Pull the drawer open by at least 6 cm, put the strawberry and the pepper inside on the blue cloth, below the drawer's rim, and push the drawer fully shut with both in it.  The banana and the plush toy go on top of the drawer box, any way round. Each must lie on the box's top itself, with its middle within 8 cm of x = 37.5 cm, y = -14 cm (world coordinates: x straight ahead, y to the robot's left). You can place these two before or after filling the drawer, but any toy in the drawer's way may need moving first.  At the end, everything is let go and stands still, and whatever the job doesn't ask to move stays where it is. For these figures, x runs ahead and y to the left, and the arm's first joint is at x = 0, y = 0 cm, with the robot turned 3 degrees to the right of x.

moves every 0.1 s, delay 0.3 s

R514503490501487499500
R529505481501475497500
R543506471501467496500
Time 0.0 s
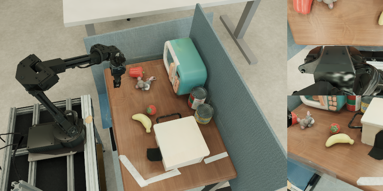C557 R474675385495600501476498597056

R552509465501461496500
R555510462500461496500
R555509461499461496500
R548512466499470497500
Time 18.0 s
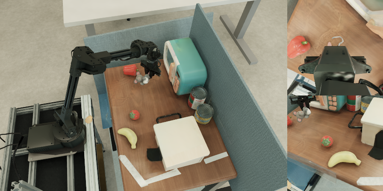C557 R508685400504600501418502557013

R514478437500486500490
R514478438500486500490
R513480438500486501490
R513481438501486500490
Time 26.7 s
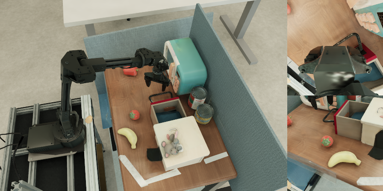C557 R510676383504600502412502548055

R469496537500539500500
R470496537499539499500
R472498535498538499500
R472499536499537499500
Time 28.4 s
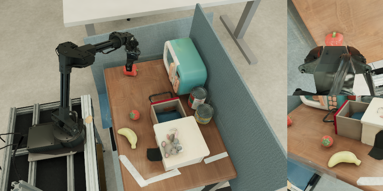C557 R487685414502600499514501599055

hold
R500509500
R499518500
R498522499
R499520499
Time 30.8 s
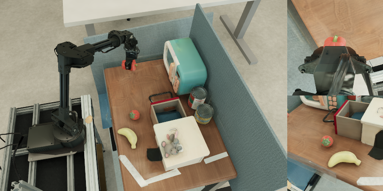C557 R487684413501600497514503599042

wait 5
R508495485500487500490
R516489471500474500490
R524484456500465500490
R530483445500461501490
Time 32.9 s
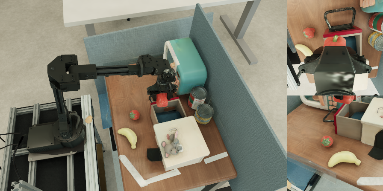C557 R517664353503600503402503480042

R499533498
R498525502
R498520503
R498519503
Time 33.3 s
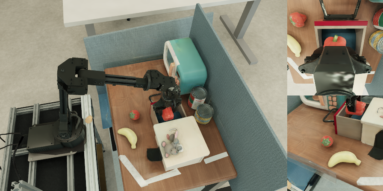C557 R520676348503600503404504473042

R498513502
R498508501
R499505501
R499504501
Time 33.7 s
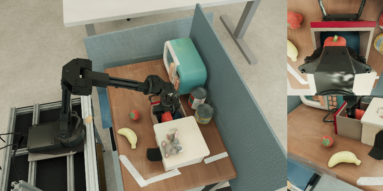C557 R520681348503600503404504473042

R499504501
R499504501
R499504501
R500503501
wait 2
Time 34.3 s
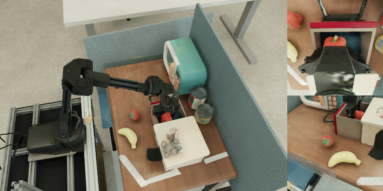C557 R520682348503600503404504474042

hold
R500499500500500500514
R500500500500500500509
R500500500500500500505
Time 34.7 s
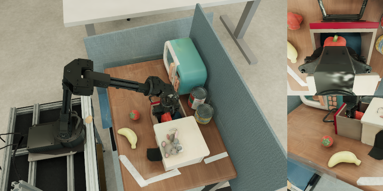C557 R520682349503600504404504474042

R498500500
R498500500
hold
R498486500499501501500
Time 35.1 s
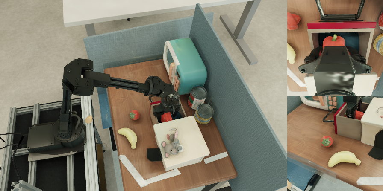C557 R521682349505600504404506474050

R499471500
R493466501500508500506
R488463502500516498506
R475474507500520497500
R461488511500522497500
R458497512500519497500
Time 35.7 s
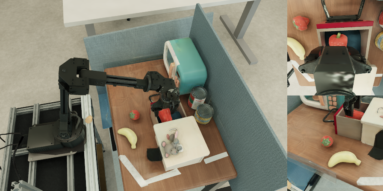C557 R517672349500600503401501485055

R463500512500517496500
R473505509501515496500
R481509507501511497500
R485522506501513497500
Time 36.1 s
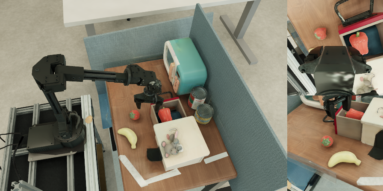C557 R500671353500600501401500516055

R486533506500515497500
R491531504500508498500
R498526503
R502515502
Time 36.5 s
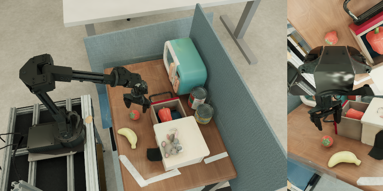C557 R492680355503600501407502536055

R502505501
R503499502
R504499502
R504499502
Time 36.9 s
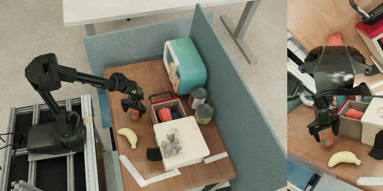C557 R491686355502600501407502537055

R503499502
R502499501
hold
hold
hold
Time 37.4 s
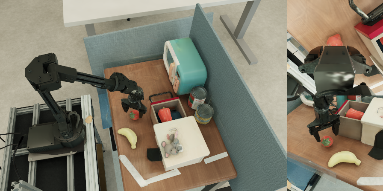C557 R492686355504600501407503537055

R501508501
R501517502
R499521501
R498521500
R498512499500500502467
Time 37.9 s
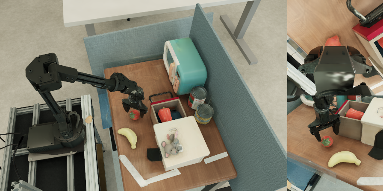C557 R493689356506600502407505537055

R498504499500500502467
R499501499500500501480
R499501499500500500484
R499501499500500501485
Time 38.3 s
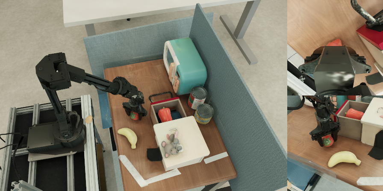C557 R492694356505600502408504538039

R500501499500500501485
R500488499
R499476500
R500469500
R504465501500500497490
R504478500
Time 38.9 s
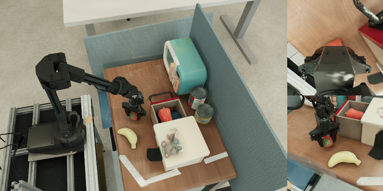C557 R490692356500600501407500538038

R503491500
R502497499
R502497499
R502497499
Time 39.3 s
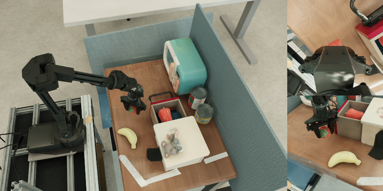C557 R491684357502600503407501537038

R502497499
R501498499
hold
hold
hold
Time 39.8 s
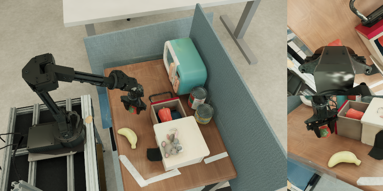C557 R491683357502600503407501537038

hold
R509487499498509499490
R518473497497519499490
R523471498497520498490
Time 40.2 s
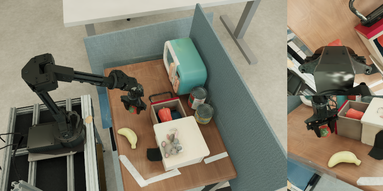C557 R491683357502600502407501537038

R522476497497519498490
R525481496497518498490
R528487495497518498490
R540491493495525497490
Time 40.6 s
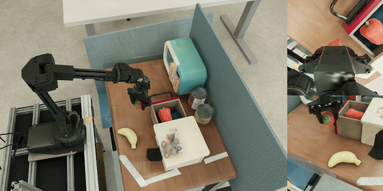C557 R499671357505600497421506561038

R552493492495531497490
R552499492496529497490
R547503492496526497490
R532518494497516499490
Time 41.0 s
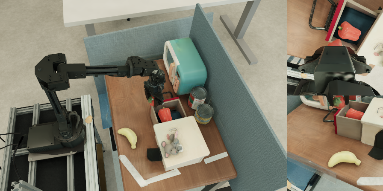C557 R516664355508599489449514585038

R520532496498507500490
R509534497
R502532498
R500526498
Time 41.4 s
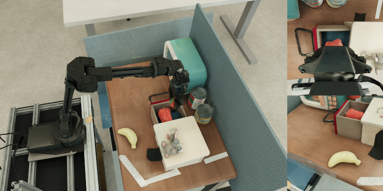C557 R530669353508598483472519594038

R499523498
R499520498
R500519499
R500513499
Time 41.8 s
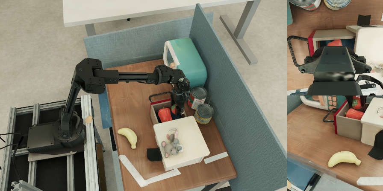C557 R531678353509598482473519594038

R499508499
R499504499
R500504499
R499505499
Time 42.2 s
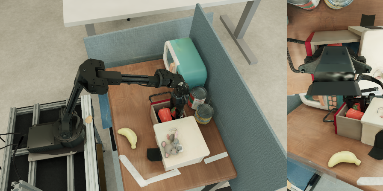C557 R531682353508598482473519594038

R500503499
R500502499
hold
hold
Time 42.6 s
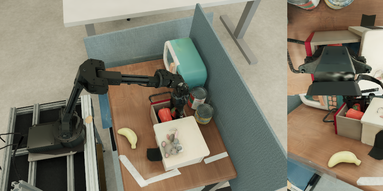C557 R531682353508598482473519594038

hold
R500500500500500500514
R500500500501500500509
R500500500500500500505
hold
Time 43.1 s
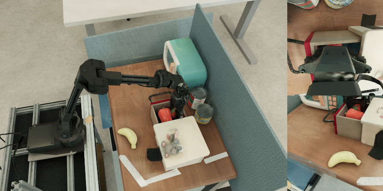C557 R531683353508598482473519594041

hold
hold
R499483501
R499466500501500500500
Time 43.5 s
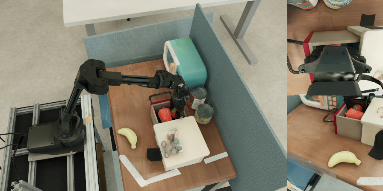C557 R532683353508598482474519594047

R499458504503499500500
R500451508505499499500
R491469525506499500500
R484487540506499500500
R475501555507499501473
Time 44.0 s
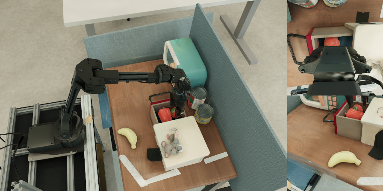C557 R530670353505598483474518595047

R469510566508498502473
R470520563508497502486
R473527557507498501500
R481537539505499501500
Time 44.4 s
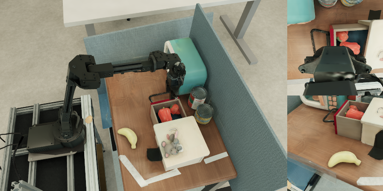C557 R523669371504600491475510596022

R488544523502498502500
R493542510
R495535504
R498518502
